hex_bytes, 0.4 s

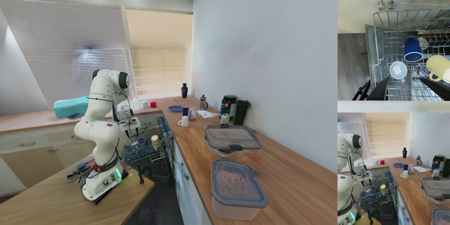R -400 643 946, 17 97 -17, 97 -14 20, 83. Camera 489, -1 37 93, 100 4 0

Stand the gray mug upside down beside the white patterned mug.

8137D58D18027FA7F8000
